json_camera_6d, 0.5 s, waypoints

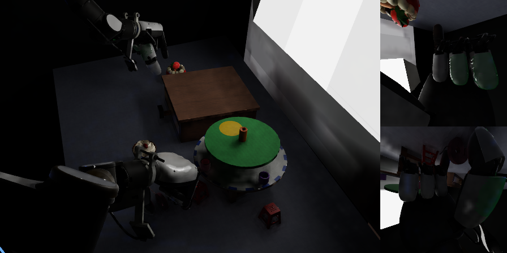R -59 163 823, -23 47 85, -84 35 -42, 39, tips 29 105 70, 32 41 76, 19 75 5, 35 73 -7, 50 72 -24. L -92 -199 1188, 77 57 28, 18 -62 76, 82, tips 35 -133 66, 38 -26 72, 19 -76 8, 34 -74 -5, 46 -74 -24. Camera 667, 0 -77 -64
{"right": {"position": [-0.059, 0.163, 0.823], "rotation": [0.495, 0.813, -0.308, -0.837, 0.351, -0.420], "gripper": 0.039, "thumb": [0.029, 0.105, 0.070], "index": [0.032, 0.041, 0.076], "middle": [0.019, 0.075, 0.005], "ring": [0.035, 0.073, -0.007], "little": [0.050, 0.072, -0.024]}, "left": {"position": [-0.092, -0.199, 1.188], "rotation": [-0.607, 0.539, 0.584, 0.180, -0.622, 0.762], "gripper": 0.082, "thumb": [0.035, -0.133, 0.066], "index": [0.038, -0.026, 0.072], "middle": [0.019, -0.076, 0.008], "ring": [0.034, -0.074, -0.005], "little": [0.046, -0.074, -0.024]}}

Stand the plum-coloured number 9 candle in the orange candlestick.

{"right": {"position": [-0.058, 0.163, 0.824], "rotation": [0.493, 0.813, -0.309, -0.840, 0.352, -0.413], "gripper": 0.000, "thumb": [0.030, 0.089, 0.067], "index": [0.032, 0.056, 0.071], "middle": [0.019, 0.075, 0.005], "ring": [0.035, 0.073, -0.007], "little": [0.050, 0.072, -0.024]}, "left": {"position": [-0.091, -0.199, 1.188], "rotation": [-0.607, 0.539, 0.584, 0.180, -0.622, 0.762], "gripper": 0.087, "thumb": [0.035, -0.132, 0.066], "index": [0.038, -0.026, 0.072], "middle": [0.019, -0.076, 0.008], "ring": [0.034, -0.074, -0.005], "little": [0.046, -0.074, -0.024]}}
